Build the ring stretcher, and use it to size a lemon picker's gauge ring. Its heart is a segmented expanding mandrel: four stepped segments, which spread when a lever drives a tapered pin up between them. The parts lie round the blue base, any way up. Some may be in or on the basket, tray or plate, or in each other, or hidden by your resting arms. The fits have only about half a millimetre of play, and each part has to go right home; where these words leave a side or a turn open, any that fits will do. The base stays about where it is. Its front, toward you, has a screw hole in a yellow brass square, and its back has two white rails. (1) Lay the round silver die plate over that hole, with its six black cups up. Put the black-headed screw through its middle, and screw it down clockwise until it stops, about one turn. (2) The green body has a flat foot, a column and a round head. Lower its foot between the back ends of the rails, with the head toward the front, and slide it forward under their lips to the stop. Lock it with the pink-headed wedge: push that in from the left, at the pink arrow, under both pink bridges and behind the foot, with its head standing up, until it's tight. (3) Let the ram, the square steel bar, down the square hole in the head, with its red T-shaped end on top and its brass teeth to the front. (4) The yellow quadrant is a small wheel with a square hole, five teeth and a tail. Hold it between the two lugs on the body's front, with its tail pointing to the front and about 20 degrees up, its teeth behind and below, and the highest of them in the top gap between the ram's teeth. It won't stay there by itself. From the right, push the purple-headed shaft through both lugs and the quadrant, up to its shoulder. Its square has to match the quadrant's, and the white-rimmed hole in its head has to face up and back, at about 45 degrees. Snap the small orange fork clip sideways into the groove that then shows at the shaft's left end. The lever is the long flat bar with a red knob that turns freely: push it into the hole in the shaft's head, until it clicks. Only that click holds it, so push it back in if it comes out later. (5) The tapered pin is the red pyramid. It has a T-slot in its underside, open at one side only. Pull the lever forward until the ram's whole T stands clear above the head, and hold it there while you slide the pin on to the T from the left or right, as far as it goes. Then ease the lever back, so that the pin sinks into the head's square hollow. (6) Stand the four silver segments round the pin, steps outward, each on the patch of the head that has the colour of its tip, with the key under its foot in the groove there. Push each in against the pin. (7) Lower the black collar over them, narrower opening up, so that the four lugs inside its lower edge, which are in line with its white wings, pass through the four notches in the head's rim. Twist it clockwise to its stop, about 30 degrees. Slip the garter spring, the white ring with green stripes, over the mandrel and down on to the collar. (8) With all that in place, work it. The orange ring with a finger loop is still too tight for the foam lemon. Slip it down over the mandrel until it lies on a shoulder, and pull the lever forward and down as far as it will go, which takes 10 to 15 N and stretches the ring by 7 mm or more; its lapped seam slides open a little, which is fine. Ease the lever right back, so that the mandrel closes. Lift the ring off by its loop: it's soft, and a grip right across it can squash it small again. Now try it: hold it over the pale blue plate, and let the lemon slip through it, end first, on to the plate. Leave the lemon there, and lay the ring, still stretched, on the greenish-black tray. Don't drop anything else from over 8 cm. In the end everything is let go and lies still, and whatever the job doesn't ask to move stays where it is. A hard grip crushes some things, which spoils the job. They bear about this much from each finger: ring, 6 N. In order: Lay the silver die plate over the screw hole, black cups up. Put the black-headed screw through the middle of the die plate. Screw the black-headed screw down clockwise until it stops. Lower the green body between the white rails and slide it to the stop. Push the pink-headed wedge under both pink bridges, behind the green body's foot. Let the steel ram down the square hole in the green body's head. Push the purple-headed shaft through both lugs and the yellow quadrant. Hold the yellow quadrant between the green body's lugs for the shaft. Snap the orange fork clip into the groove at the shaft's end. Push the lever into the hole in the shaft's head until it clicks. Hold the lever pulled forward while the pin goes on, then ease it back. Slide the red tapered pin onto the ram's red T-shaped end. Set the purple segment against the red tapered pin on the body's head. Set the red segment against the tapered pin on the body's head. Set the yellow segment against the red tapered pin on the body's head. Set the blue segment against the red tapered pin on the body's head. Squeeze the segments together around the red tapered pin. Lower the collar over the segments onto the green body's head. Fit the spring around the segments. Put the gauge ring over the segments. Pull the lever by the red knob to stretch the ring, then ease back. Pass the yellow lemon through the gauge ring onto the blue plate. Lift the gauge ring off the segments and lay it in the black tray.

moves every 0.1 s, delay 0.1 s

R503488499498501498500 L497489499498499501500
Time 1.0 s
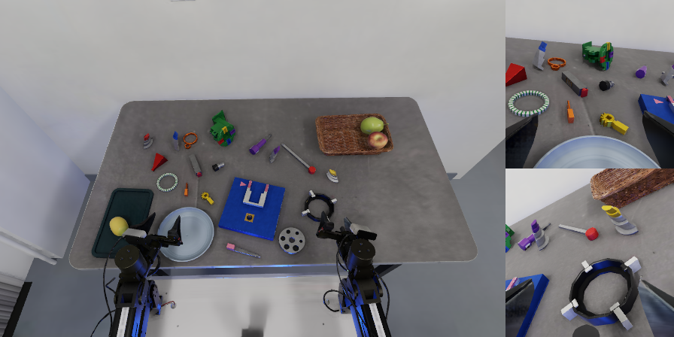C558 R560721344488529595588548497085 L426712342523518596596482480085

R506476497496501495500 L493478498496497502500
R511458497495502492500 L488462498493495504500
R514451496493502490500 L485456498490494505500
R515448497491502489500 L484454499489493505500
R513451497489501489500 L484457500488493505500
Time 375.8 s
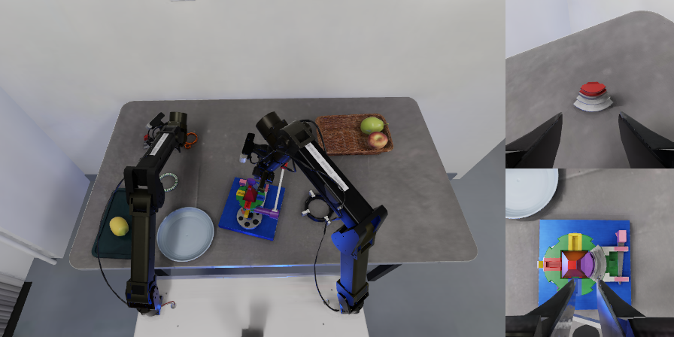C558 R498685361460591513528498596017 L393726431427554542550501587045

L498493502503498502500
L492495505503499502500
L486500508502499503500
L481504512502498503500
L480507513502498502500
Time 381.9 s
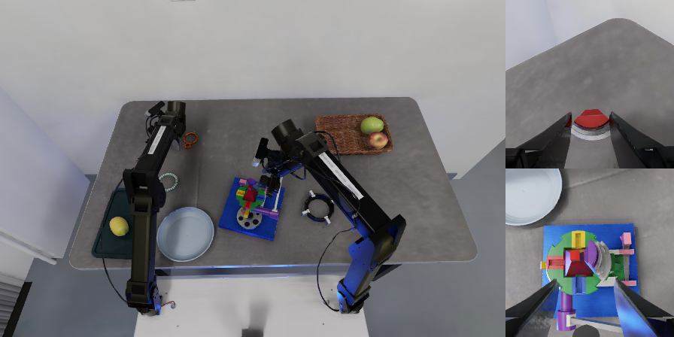C558 R502689359448584514530503595049 L398715435433557548560503580030

R505502495504499513512 L531475490501506499490
R505503494505499512518 L531475489501506499490
R506504492505499512516 L531477486501507499490
R506504491505499512510 L531477486501507500490
R506505490506499512506 L530476486502507500490
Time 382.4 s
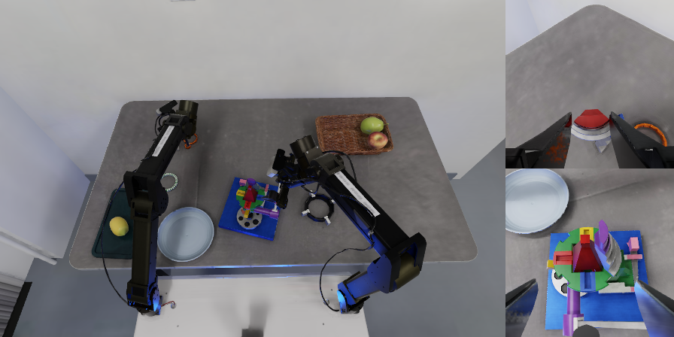C558 R506693355435574517530505595080 L414708428442561554570504572030

R506507488506498512505 L529478484501506500490
R507506487507498512500 L528478483501506499490
R506507487507498511500 L527478481501507499490
R506507486507498511500 L527479479500507499490
R506508486507498510500 L527479479501507499490
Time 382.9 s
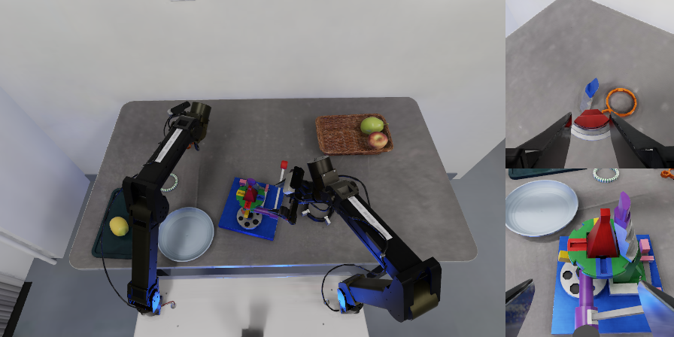C558 R510700348423561520528504596084 L429702420452565558579504561030

R504504490506498508500 L525480478501507500490
R502500494505499505500 L525480477500507499490
R501499495504499504500 L524480476500507499490
R500498497503499503500 L522481474500507499490
R499496500502499502500 L521482473501507499490
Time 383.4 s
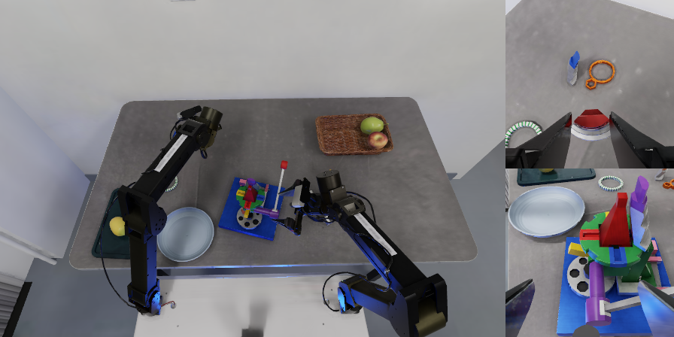C558 R512704344418554522527502596084 L442696408462570561587505549030

R499495501 L520483473501507499490
R500496501 L519483472501507499490
R500496500 L518484470500508499490
R499496500 L517484470500508499490
R499496500 L515485469500508499490
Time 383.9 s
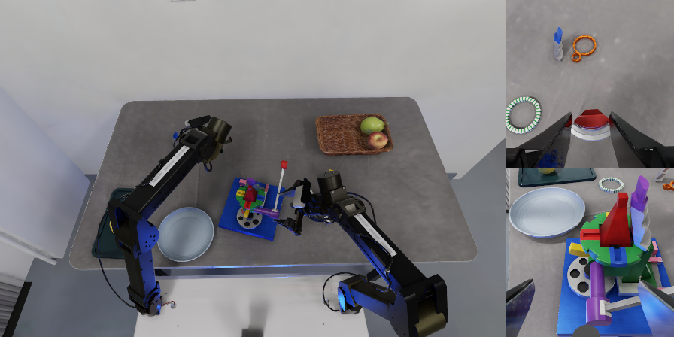C558 R512704344418553522527501596084 L453692393473574562593505536030

R499496500 L514486468500508499490
R499496500 L513487468500508499490
R499496500 L511487468500508499490
R499496500 L509489466500508499490
R499496500 L508489466500508499490
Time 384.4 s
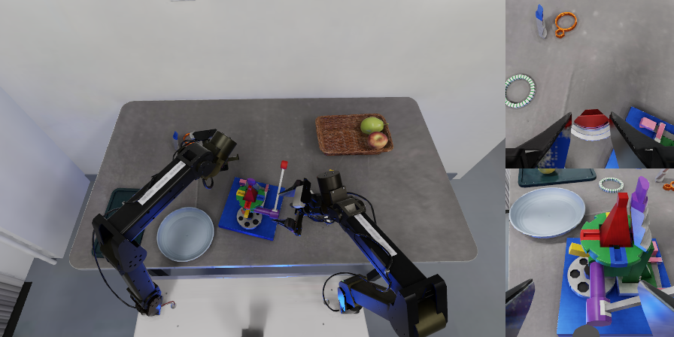C558 R512704343418553522526501596084 L460689376483578560598504521030

R499497500 L511491467499509499490
L513492468499511499490
L511494474499509499490
L519496484499510499490
L529499491499511499490
